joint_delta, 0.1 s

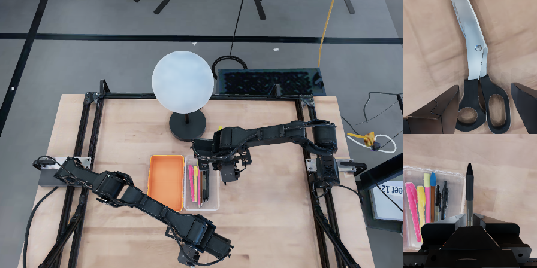R joints -5 115 85 -61 0 -102, 32 -82 77, 1 0 -100, 14 -99 0, 10. L joints -26 146 129 -73 -1 84, -211 15 41, 1 0 -100, 32 95 0, 45. Camera -295 6 1051, 42 -1 -91, 1 -100 1

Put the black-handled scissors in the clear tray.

R557566601469494630490 L486527532494500486501
